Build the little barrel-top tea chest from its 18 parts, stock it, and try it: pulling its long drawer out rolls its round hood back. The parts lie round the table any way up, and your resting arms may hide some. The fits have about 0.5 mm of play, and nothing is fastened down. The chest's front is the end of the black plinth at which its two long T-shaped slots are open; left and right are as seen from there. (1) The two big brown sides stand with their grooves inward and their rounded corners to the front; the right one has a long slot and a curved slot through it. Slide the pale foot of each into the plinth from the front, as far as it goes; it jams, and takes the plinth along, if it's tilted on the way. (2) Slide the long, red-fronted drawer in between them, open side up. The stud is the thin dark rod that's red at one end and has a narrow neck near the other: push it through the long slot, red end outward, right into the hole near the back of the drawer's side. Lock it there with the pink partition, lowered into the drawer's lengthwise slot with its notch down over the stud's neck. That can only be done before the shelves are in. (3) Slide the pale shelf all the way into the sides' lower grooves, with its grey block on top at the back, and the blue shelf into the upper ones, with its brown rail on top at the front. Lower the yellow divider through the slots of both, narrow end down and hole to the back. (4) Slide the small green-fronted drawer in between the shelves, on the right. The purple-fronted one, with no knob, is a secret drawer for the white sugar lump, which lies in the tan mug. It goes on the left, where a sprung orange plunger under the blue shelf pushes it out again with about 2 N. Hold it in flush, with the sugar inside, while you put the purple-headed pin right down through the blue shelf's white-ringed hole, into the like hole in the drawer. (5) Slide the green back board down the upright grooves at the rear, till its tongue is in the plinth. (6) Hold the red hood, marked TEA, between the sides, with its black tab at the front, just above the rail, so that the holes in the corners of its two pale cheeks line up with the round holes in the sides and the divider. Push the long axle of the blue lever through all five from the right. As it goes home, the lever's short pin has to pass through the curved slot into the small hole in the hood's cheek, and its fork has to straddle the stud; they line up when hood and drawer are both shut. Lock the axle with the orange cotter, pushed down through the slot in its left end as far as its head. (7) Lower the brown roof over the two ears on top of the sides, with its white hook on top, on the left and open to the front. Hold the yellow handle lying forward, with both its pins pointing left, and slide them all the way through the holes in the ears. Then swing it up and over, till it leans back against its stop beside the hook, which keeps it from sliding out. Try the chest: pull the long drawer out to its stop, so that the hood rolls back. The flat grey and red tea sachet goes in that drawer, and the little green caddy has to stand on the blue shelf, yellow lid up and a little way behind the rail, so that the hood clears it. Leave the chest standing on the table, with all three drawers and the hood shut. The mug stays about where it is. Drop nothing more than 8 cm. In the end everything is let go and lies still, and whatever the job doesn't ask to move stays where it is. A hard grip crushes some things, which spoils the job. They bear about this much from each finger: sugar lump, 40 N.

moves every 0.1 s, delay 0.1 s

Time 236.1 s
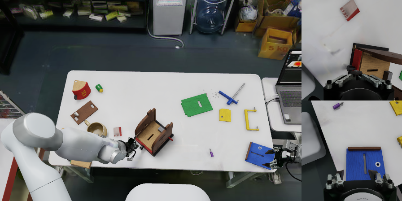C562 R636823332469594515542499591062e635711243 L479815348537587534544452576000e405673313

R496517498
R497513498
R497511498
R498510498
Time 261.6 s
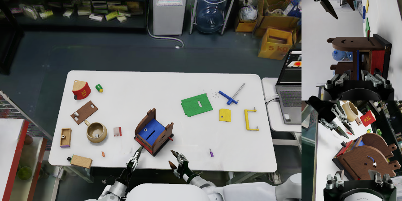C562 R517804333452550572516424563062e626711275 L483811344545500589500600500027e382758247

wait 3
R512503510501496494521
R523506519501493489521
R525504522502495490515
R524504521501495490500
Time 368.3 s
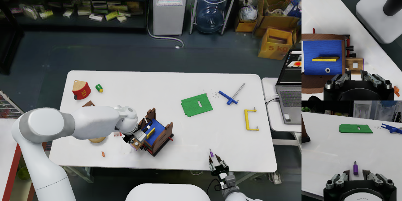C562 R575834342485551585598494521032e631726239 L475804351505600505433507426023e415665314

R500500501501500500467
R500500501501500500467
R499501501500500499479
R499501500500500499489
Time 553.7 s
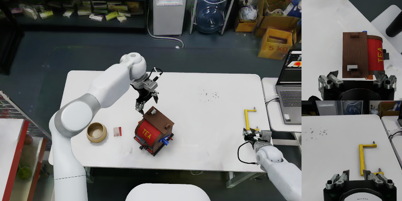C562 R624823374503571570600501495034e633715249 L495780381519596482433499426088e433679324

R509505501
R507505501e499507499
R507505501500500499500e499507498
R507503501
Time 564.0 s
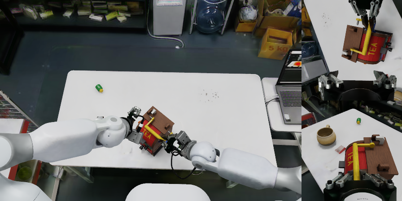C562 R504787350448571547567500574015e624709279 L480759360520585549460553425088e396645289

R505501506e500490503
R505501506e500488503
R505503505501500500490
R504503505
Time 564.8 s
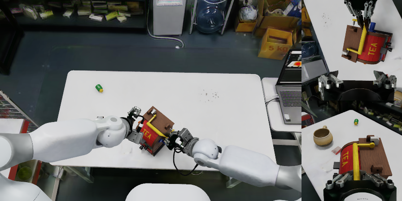C562 R507788353448570548567500574015e624706279 L480759360520585549460553425088e396645289

hold
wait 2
R500502500
R499503501
R499503500
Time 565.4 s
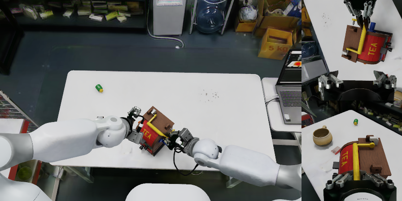C562 R507788354448570548567499574015e624705280 L480759360520585549460553425088e396645289

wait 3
R499501501
R497501502
R496500503
R497500503
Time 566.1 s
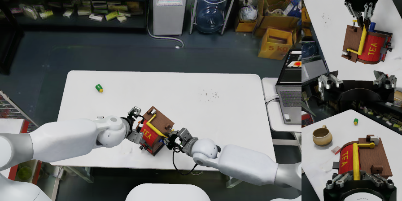C562 R506789354448571548567500574015e623705281 L480759360520585549460553425088e396645289

R497499504
R497499504e496493507
R496499504e496491508
R497499504
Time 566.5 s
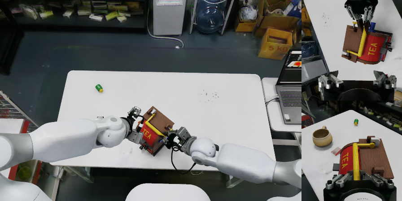C562 R504789355448570548568500574015e622705283 L480759360520585549460553425088e396645289

R498499502
hold
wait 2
R499498501
R499497501
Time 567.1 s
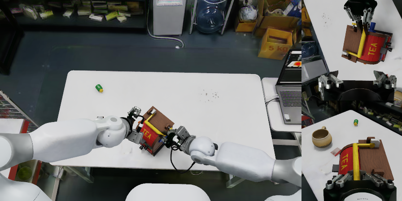C562 R504789356448571548568500574015e621704284 L480759360520585549460553425088e396645289

R499497502501500500490
R498497502
R497497503
R496497504e496493506
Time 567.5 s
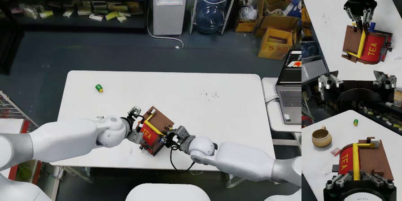C562 R504789356448571548568499574015e621703285 L480759360520585549460553425088e396645289

R496497504e496492506
R497497504
R497498503
R497499503
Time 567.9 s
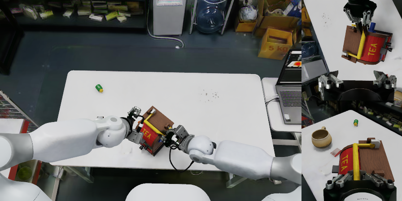C562 R503789357448571548568499574015e620702287 L480759360520585549460553425088e396645289

R497499503
R497500503
R496500504
R496500504
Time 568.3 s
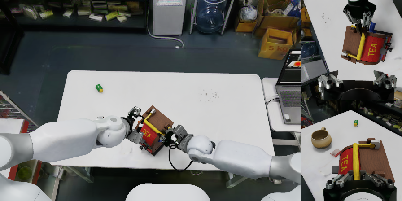C562 R502789358448571548567499574015e619702288 L480759360520585549460553425088e396645289

R497499503e497495504
R498499502e498495503
hold
hold
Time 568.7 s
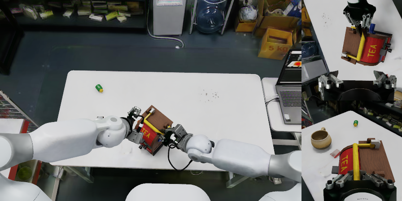C562 R501789358448571548568499574015e618701289 L480759360520585549460553425088e396645289

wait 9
R501499499
R503499498
R504499497
R504499496
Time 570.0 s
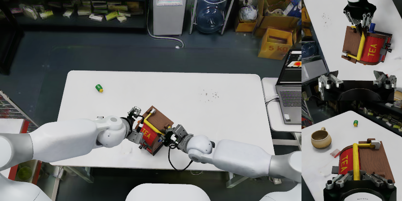C562 R502789358448570548568499574015e619701288 L480759360520585549460553425088e396645289

R505499496
R505499496
R503499498
hold
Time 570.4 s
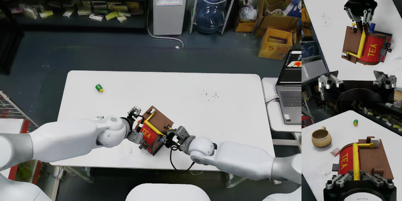C562 R504789356448570549568499574015e620701286 L480759360520585549460553425088e396645289

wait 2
R499499500
R499498501
R498497502499500501490
R497497503
R497496503
R497496503
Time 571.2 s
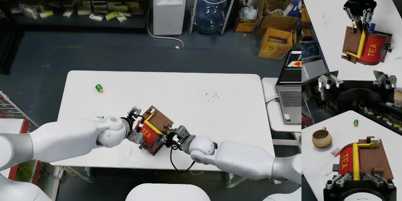C562 R504789356448571548568500574015e620700286 L480759360520585549460553425088e396645289

R496496504
R495496505
R495496505
R496497504
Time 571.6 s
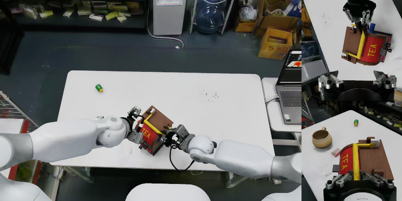C562 R503789357448571547568501574015e620700287 L480759360520585549460553425088e396645289

R496497504
R495497505e496495506
R496498504e496495506
R497499504
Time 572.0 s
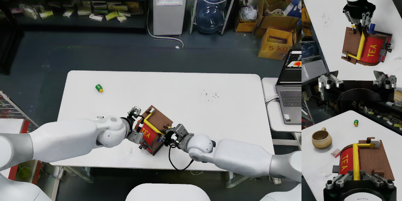C562 R502789358448571547568501574015e619700288 L480759360520585549460553425088e396645289

R497500503
R497501503
R497501503
R496500504
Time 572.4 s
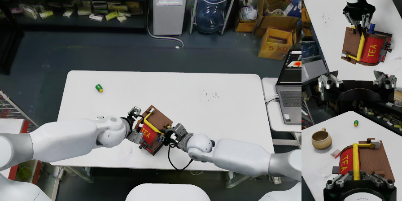C562 R501789358448570548568500574015e618699289 L480759360520585549460553425088e396645289

R497500503
R498500502
R498500502
R498500502
R498500502
R498500502
R498500502
R498500502
R498500501
R498500501
R498500501
R498500501
R498500501
R500500500
R502500498
R503500497
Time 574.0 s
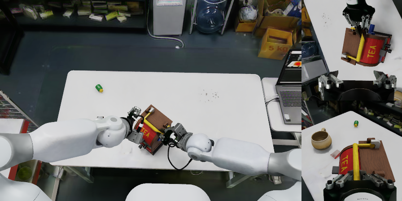C562 R501789359448570548567500574015e618699289 L480759360520585549460553425088e396645289

R504500496
R504500496
R504500496
R504500496
